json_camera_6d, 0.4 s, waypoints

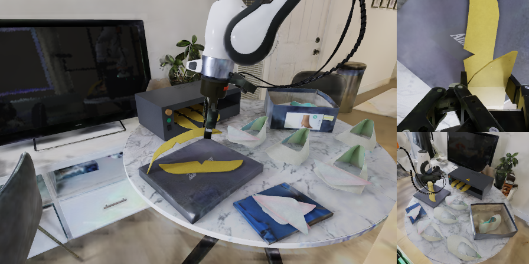R 26 -1 650, -12 90 41, 5 42 -91, 50. Camera 445, -2 -89 -45
{"arm": {"position": [0.026, -0.001, 0.650], "rotation": [0.991, 0.093, 0.093, 0.045, 0.421, -0.906], "gripper": 0.050}}

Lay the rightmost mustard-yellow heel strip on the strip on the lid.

{"arm": {"position": [0.077, 0.051, 0.680], "rotation": [0.991, 0.080, 0.110, 0.063, 0.444, -0.894], "gripper": 0.010}}
